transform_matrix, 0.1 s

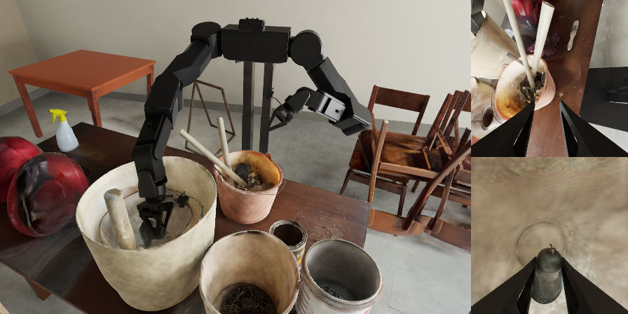R 682 -151 121, 39 19 -90, 92 -7 39, 39. L 237 106 260, 37 -63 -68, -91 -10 -40, 40. Camera 1219 214 798, -80 -20 -56, -24 97 0
right matrix: -0.011 0.920 0.393 0.682 0.979 -0.070 0.190 -0.151 0.203 0.387 -0.900 0.121; gripper: 0.039
left matrix: -0.184 -0.911 0.370 0.237 -0.769 -0.101 -0.631 0.106 0.612 -0.401 -0.682 0.260; gripper: 0.040

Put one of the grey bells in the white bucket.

right matrix: -0.013 0.913 0.408 0.687 0.977 -0.075 0.198 -0.151 0.212 0.402 -0.891 0.128; gripper: 0.054
left matrix: -0.183 -0.911 0.369 0.237 -0.768 -0.102 -0.632 0.106 0.614 -0.400 -0.681 0.260
